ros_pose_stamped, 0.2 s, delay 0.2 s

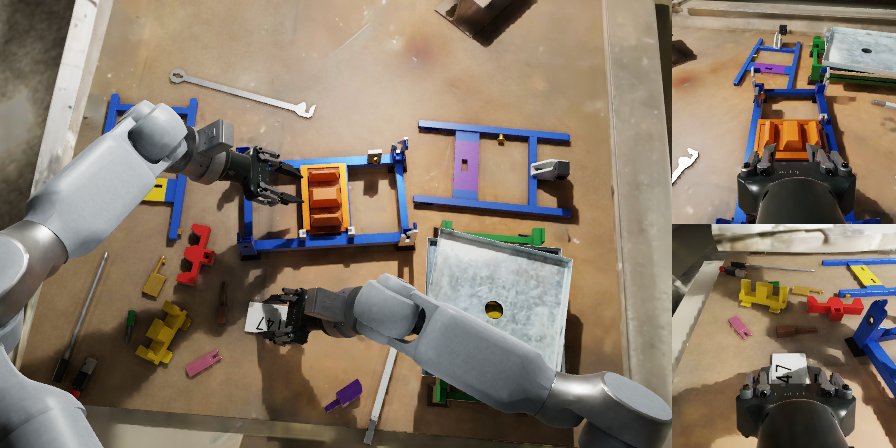R 355 205 10, 4 71 -70, 100 -6 0, 53. L 578 158 89, 9 -70 -71, -99 -14 2, 46. Camera 156 56 1149, 32 3 -95, 8 -100 0
right_pose: {position: {x: 0.3549, y: 0.2051, z: 0.0095}, orientation: {x: -0.670, y: -0.634, z: -0.281, w: 0.265}}
right_gripper: {position: 0.0531}
left_pose: {position: {x: 0.5784, y: 0.1584, z: 0.0887}, orientation: {x: 0.700, y: -0.603, z: 0.283, w: 0.257}}
left_gripper: {position: 0.0464}

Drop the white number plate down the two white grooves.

right_pose: {position: {x: 0.3558, y: 0.2043, z: 0.0094}, orientation: {x: -0.672, y: -0.635, z: -0.278, w: 0.261}}
right_gripper: {position: 0.0119}
left_pose: {position: {x: 0.5785, y: 0.1583, z: 0.0888}, orientation: {x: 0.700, y: -0.603, z: 0.283, w: 0.256}}
left_gripper: {position: 0.0515}
